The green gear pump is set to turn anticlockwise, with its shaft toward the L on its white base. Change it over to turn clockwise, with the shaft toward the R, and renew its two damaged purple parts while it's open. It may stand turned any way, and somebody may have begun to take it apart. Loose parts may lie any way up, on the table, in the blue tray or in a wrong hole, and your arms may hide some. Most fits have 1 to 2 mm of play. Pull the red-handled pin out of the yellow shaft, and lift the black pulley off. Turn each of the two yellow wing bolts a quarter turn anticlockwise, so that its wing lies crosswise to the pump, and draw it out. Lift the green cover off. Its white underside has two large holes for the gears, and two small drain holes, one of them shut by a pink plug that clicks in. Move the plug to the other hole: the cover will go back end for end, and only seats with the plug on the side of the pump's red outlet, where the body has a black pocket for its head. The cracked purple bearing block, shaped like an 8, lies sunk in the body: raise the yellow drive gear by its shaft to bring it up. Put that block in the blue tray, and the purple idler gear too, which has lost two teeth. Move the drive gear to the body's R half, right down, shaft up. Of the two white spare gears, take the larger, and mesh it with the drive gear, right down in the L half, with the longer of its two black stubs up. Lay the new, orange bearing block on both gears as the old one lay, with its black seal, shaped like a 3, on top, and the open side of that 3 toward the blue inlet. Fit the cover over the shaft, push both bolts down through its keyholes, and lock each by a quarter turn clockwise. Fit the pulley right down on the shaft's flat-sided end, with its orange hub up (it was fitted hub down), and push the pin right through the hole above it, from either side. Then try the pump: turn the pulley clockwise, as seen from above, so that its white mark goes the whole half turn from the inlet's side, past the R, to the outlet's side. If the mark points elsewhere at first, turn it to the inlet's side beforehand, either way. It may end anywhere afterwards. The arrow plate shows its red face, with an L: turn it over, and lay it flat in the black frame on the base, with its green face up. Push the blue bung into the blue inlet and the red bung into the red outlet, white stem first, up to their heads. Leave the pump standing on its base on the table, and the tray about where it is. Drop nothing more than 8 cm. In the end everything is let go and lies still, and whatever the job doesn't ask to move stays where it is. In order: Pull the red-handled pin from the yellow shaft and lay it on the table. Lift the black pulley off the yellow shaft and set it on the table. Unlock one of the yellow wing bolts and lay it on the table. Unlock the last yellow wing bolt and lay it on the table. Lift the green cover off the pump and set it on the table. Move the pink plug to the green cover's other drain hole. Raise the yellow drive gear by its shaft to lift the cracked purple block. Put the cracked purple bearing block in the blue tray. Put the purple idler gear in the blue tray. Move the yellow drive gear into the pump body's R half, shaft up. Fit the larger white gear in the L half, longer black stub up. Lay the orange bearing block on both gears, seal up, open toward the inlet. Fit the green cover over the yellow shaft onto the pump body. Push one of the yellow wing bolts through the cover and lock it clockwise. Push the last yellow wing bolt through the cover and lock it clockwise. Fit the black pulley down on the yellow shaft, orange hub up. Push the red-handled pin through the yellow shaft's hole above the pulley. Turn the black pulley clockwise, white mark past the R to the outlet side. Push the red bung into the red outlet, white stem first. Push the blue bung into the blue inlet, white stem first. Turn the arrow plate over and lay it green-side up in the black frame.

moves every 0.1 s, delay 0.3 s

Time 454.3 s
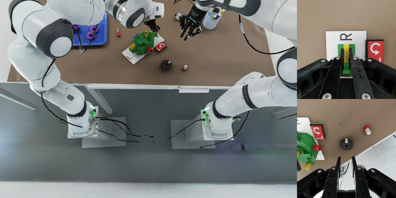C572 R550704401469591471567499425024e619610316 L513728433522596519566500425010e421617346

L505492501
L507490502
L507490502
L507490502
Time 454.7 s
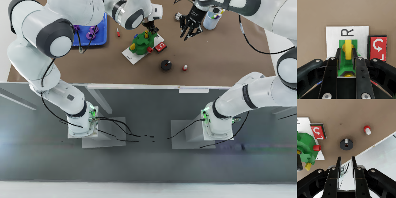C572 R550704401469591471567499425024e619610316 L510731432521596518566500425023e421617346

L507490502
L507490502
L507490502
L507490502
L506491501
L504494500
L502497499
L501499498
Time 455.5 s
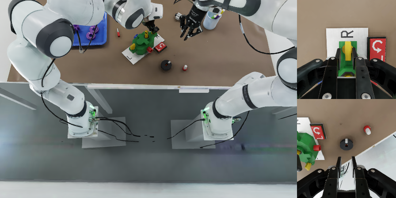C572 R550704401469591471567499425024e619610316 L511729432522596518566500425023e421617346

hold
hold
hold
hold
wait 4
